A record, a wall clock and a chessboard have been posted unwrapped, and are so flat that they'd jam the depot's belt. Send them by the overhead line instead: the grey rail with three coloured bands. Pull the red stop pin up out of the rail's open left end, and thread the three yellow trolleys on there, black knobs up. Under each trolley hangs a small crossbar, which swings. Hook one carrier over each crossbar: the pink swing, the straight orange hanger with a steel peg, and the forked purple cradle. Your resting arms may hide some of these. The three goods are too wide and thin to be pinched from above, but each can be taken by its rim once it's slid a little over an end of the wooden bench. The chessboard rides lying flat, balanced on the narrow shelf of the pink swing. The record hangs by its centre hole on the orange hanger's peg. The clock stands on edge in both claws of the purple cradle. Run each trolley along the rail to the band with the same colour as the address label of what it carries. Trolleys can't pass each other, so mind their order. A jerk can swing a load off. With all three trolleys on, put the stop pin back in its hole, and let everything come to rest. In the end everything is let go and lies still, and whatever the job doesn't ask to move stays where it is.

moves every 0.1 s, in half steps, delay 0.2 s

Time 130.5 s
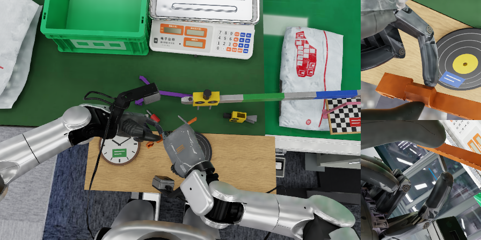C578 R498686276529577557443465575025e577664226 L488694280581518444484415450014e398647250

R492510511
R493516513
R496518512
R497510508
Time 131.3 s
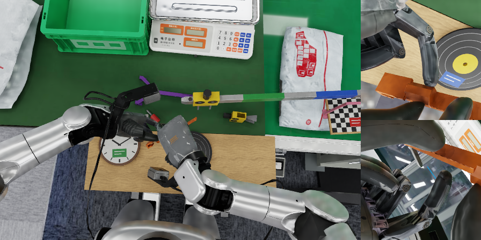C578 R495690282528577558442465574023e573663229 L488694280581518444484415450014e398647250

R507512507
R505510503
R503506502
R503502500
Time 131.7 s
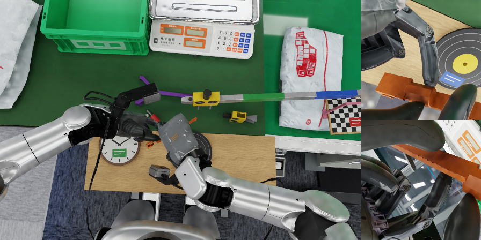C578 R496692283528577558442465574023e574663229 L488694280581518444484415450014e398647250

hold
R503502500500500500478
R503502500500500500478
hold
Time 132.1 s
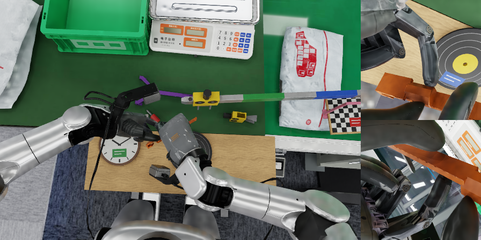C578 R496692283528577557442466574013e574663229 L488694280581518444484415450014e398647250

L500502497
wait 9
L500502497499500502514
hold
hold
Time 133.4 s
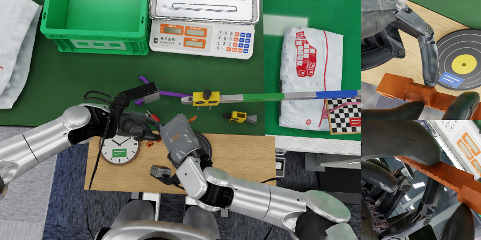C578 R497693283528577557442466574004e574663229 L488694280581517444484415450014e398647250

L500502500500500500493
R502504501 L502500501500500500492
R502504501 L502500501
L498502503
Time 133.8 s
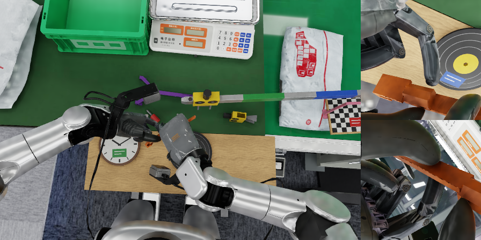C578 R496692283527577558442465574004e574663229 L488694279581518444484415450018e398647250

L498502503
L498502503
L498502503500498500515
L498502503500498500515
L500498500501500498508
hold
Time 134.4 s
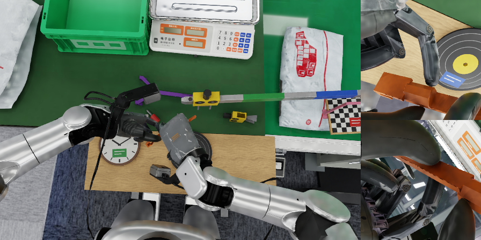C578 R496692283528577558442465574004e574663229 L488695280581518444485415450021e398647250

hold
hold
L487496508500500500505
L473492517500500500505
L477494518
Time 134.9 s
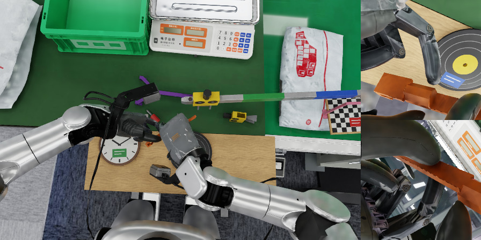C578 R496692283528577558442465574004e574663229 L488694280581518444484415450025e398647250

L466480510
L453460501
L462472505
L484494506
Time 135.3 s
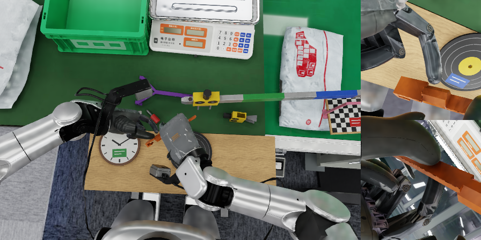C578 R496692283528577558442465574004e574663229 L482691282581517444483415450026e394645250

L499500502
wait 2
L500498500513508502500
L500498500528516503500
R519514491496508512499 L503492500535516503500
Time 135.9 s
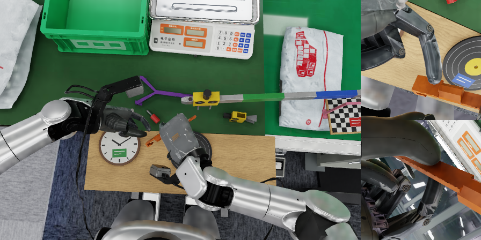C578 R496692283528577558442465574003e574663228 L479689282581519444484416449026e390643250

R534528483491518523499 L503490500535516503500
R545542478486514530499 L503490500535516503500
R538542478487504532499 L503490500535514503500
R535538486485498531499 L507488497537512504507
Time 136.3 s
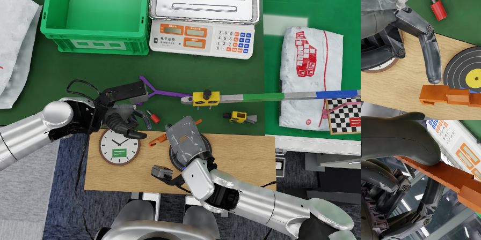C578 R500695281522582553451462579003e578665224 L479688282573535441479430432026e389641251

R529534491485494531499 L507488497537512504507
R523526502487494532499 L507486497535514503509
R520522507485494531499 L507486497535512506507
R513512512486494530499 L508484496535512506508e498510489
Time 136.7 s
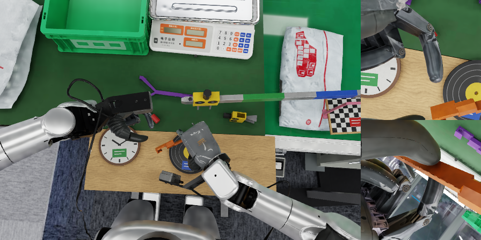C578 R504701279498589545459459581003e585666217 L480686282566552446474449418032e387640251

R508508516486494530499 L508486496535512506506e499514484
R505502521485494531499 L510490490533510506508
R503498524487496532499 L511488488533512506506
R499488529487498532499 L510486493535512506508
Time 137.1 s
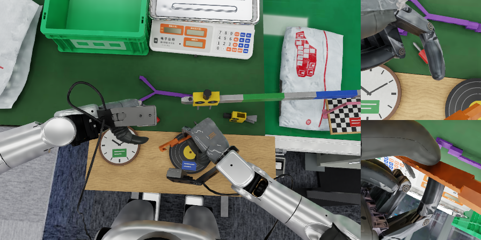C578 R505704280475591533464459584003e588666216 L482683282559568457469470410039e387641250

R496486529485496531499 L508484496537510507506e501510488
R496480534487498532499 L508484496536510508508e503516485
R496480534486498534499 L511486488533510506507
R495476531486498534499 L513484489533510506508
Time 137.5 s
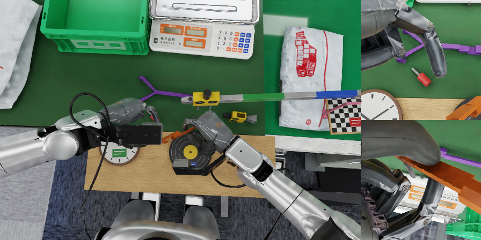C578 R505702285453585522471461587003e585666218 L483680281552581473462493408046e386641250

R496474534486500534499 L511482491534510507506
R498472533484500533499 L512480494536510508508e509518484
R500472532485500531499 L515478493534510507507e511526478
R501470530485502531499 L516482484531510508508
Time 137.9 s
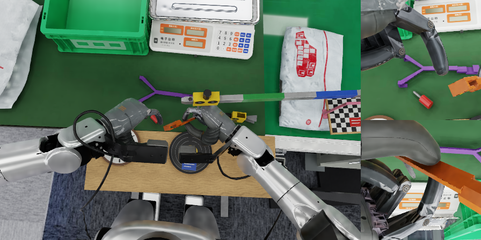C578 R504697291432573511478466591003e580666221 L485677280545589492456514412053e387642249

R503472527482502532499 L514480488534510507507
R505472523482500532499 L514474490534512507508e511516488
R509472521482500532499 L514472490534510507507e514520483
R512472518481500530499 L520474482533510506507
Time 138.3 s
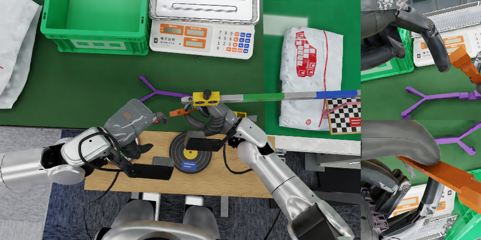C578 R504692296417556503486473595003e575666224 L487673279539591512448533421060e389645247

R515472513481502530499 L520472482533510509505
R519474508481502530499 L519462487535510510500
R519482504481500526499 L521460488531510508500e521520488
R516490502487500518499 L516470492522508503500e520528475
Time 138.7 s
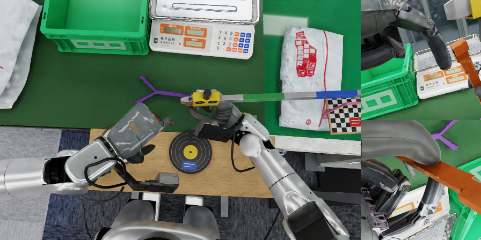C578 R507686299406535497491484598003e573665225 L490668277535588532440547435065e391647246

R513494499492500511499 L516484482512506501500
R511496498491500509499 L512484487510504503500
R513496499491500509499 L513482489509502501500
R513498499494500508499e512498501 L510484493509502501500e516522477
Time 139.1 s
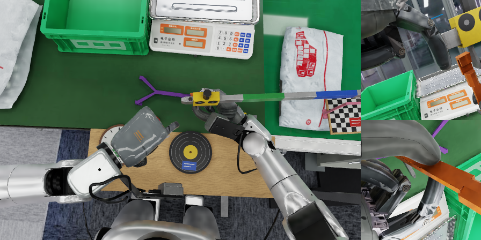C578 R509683299403523494492492599003e573666224 L492662275533584544436554446065e394650244

R510498500497500505499e512498501 L509486494509504501500e518526468
R509498501496500502499 L509492487503504500500
R509496501495500504499 L510490490504502501500
R510498500497500505499 L507488493507502500500
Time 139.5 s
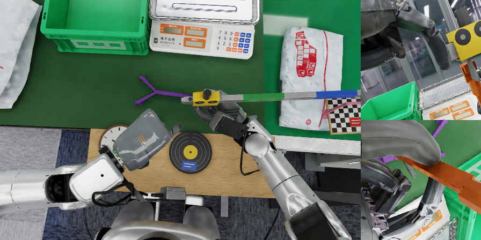C578 R511683298402517492491496600003e574666224 L494659275532581549434556450065e397653241

R508500499 L506490495e516518474
R506500502 L504494498e513520472
R504500501 L504502491
L503500495
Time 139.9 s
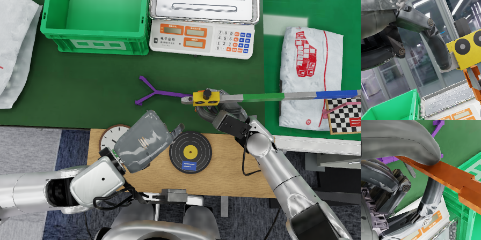C578 R512682298401514491491498600003e575666223 L495657274532579552433558453065e399654240

hold
R503502502
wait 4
R501498496500506500499
R503498490500510500499
R502498484498510499499
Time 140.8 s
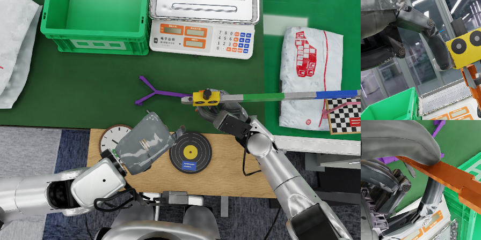C578 R512682298401515493492498600003e575666223 L495657274533579551433558453065e400655238

R502500484500512497499
R502500487501508498499
R500502486
R502500487
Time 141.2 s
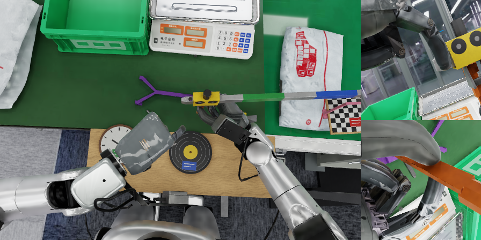C578 R513681296401516500500498600003e577668217 L495657273533579551433558453065e400655238

R500500486
R500502486
R499502487
R500506490
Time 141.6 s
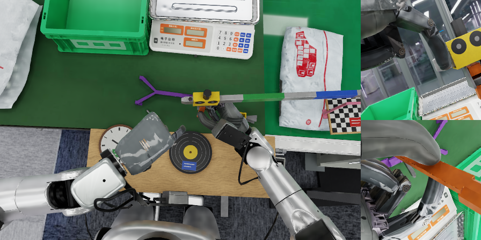C578 R513681294401516501500498600003e578669215 L495657273533579551433558453065e400655238

R500510493
R499512494
R498514496
R497512498
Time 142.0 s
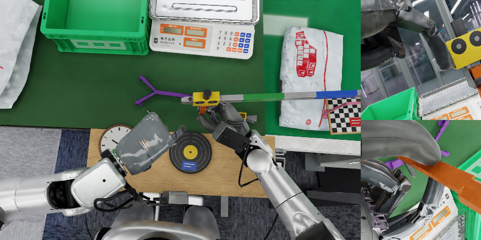C578 R513682292401516501501498600003e578669214 L495657273533579551433558453065e400655238

R496512499
R496510499
R496510499
R496508499
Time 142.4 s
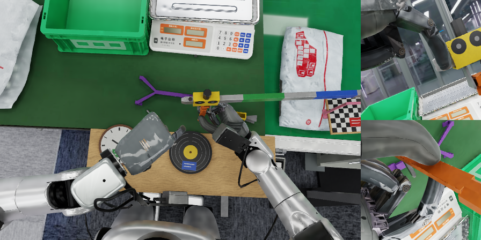C578 R514685292401516501501498600003e577669214 L495657273533579551433558453065e400655238

R497508498
R500500500500500500500
hold
hold
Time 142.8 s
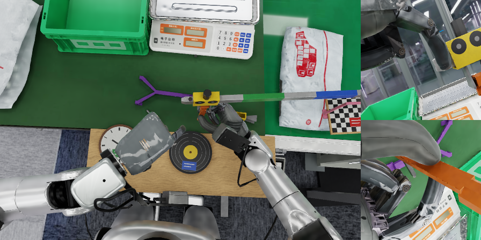C578 R513685293401515501501497600003e576669215 L495657273533579551433558453065e400655238

hold
R500500500500500500522
R500500500500500500522
R500500500500500500514
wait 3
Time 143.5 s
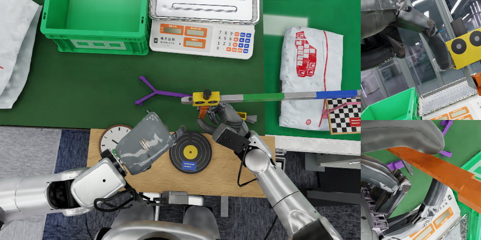C578 R513685293401515501501497600017e577669214 L495657273533579551433558453065e400655238

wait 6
R526494499
R550488499
R560492491500496490500
R554498480500492480500
R531514463499488470500
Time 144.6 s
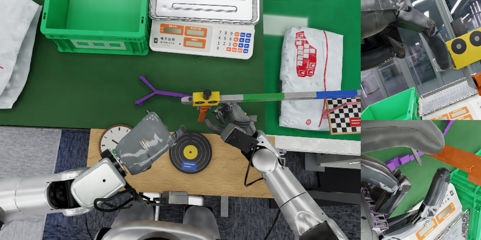C578 R519683292401516500500497600018e581668213 L495657273533579551433558453065e400655238

R509530453498484464500
R485534445497482463508
R475532445498484464508
R465528446499484467510
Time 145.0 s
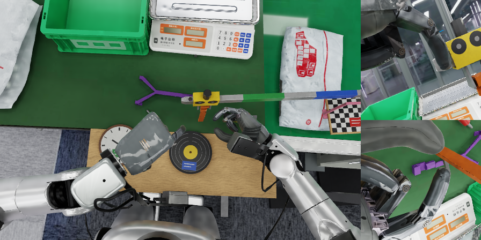C578 R524687285407537492491499600019e592666210 L495657273533579551433558453065e400655238

R464528447497484466508
R462526453498484464510
R464526457500484466508
R466522466502484467510
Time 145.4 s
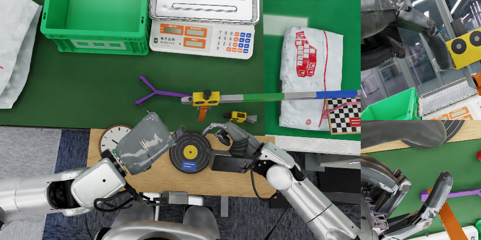C578 R517694274421559481480505598029e596665208 L495657273533579551433558453065e400655238

R469520471500484466508
R474516479500484466510
R473514483502482467508
R474514489502482467510
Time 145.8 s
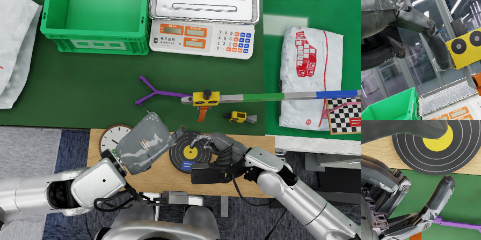C578 R511700267442577472472513595039e596664210 L495657273533579551433558453065e400655238

R475514494502484467508
R471512496503484468508
R466512496502484470505
R475504497501490481500
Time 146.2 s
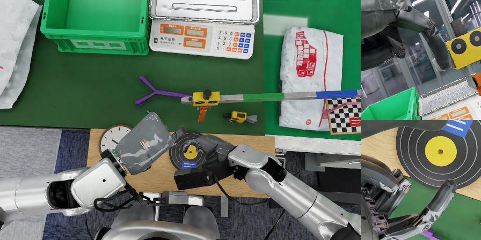C578 R507704264467588467465521591049e592663217 L495657273533579551433558453065e400655238

R477502498503494490500
R478506497500494490500
R476504495500494490500
R480502498501496491500e472508502
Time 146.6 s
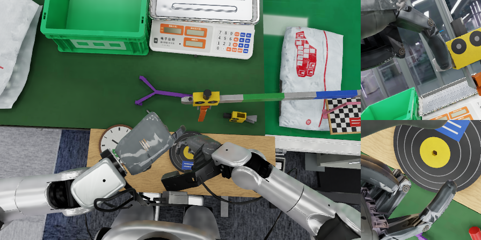C578 R503706263482592466462526589051e586663222 L495657273533579551433558453065e400655238

R482502497502496494500e474508499
R483504496499496494500
R486504495499496494500
R485502497502496494500
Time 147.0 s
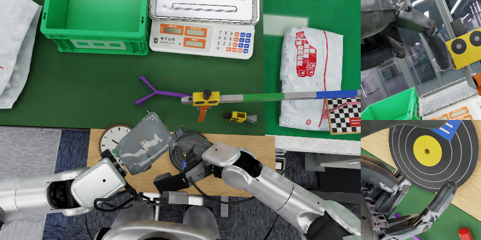C578 R499707263489593465461528588051e582664223 L495657273533579551433558453066e400655238

R487502498
R493500500
Re492506494
Re492504494
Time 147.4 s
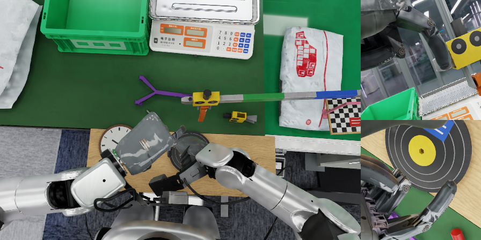C578 R497708262493594465461529587051e579665224 L495657273533579551433558453066e400655238

R495498497
R495498497
hold
hold
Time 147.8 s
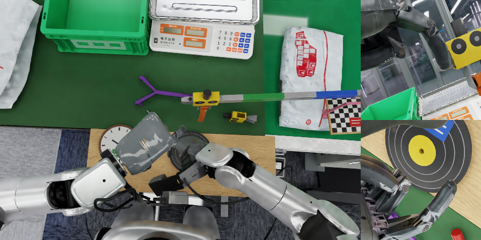C578 R497708262493594466461529587051e578665224 L495657273533579551433558453066e400655238

R492518519
R487532532
R488532533
R493516520
R495516514
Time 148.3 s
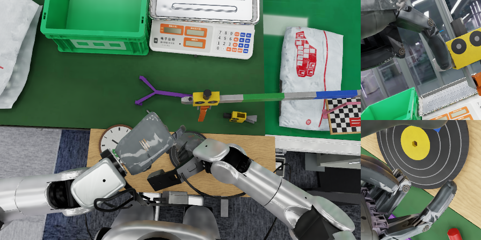C578 R495712266492594466461529587051e576664226 L495657273533579551433558453066e400655238

R493520513
R493522513
R495516511
R497510508
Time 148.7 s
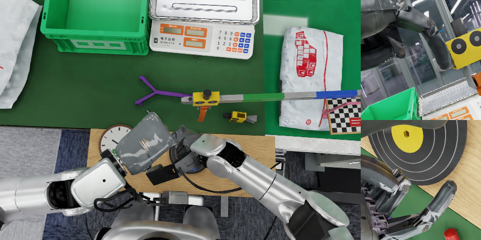C578 R494716269492594466461529587051e573664228 L495657273533579551433558453066e400655238

R499510504
R499512502
R500514500
R500514500
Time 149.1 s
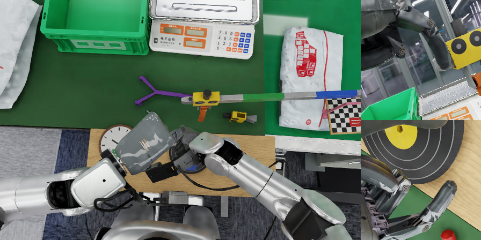C578 R494718270492594466461529587051e571663229 L495657273533579551433558453066e400655238

R500512500
R500508500
hold
hold
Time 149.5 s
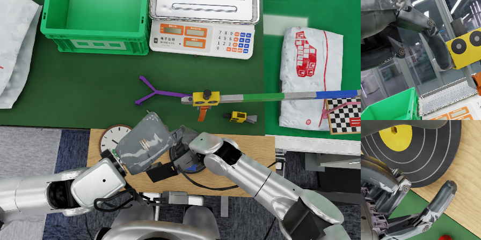C578 R494721270493594466461529587051e570663229 L495657273533579551433558453066e400655238

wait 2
R501504498
R501504498
R501504498
R501506498
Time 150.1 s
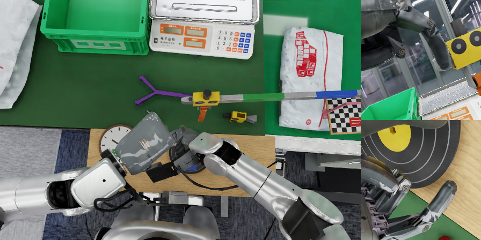C578 R494721271493594466461529587051e570663229 L495657273533579551433558453066e400655238

R501506498
R500506497
R500506497
R500506497
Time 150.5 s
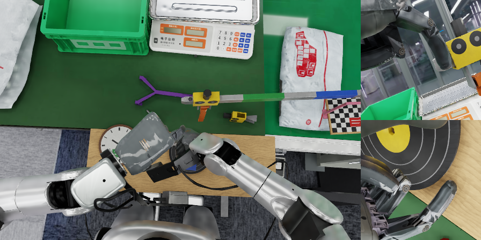C578 R494722271493594466461529587051e570663229 L495657273533579551433558453066e400655238

R500506497e491506491
R500504497e490506490
R498504496
R500500500
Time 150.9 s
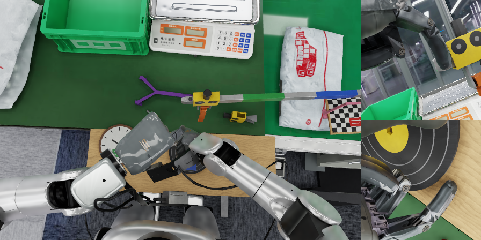C578 R494723271493594467460528587051e569664228 L495657273533579551433558453066e400655238

hold
R501498498
hold
R510500497
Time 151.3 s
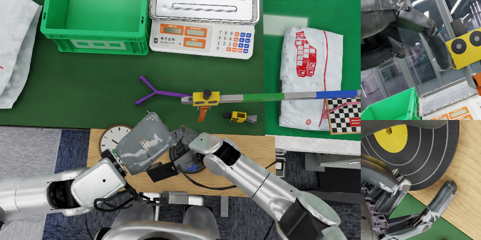C578 R494723271493594466460529587051e569664228 L495657273533579551433558453066e400655238

R518502496
R516502494
R516502494
R521502495
